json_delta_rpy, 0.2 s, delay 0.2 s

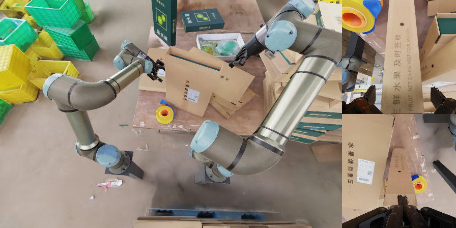R 410 -289 822, 12 35 -93, -94 34 0, 1. L 537 58 566, -30 -82 -50, 94 -34 -1, 88. Camera -170 -31 1363, 47 3 -88, 7 -100 0

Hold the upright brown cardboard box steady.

{"right": {"position": {"x": 0.3, "y": -0.1, "z": -3.7}, "grip": 0.00}, "left": {"position": {"x": -1.8, "y": -5.6, "z": -3.6}}}
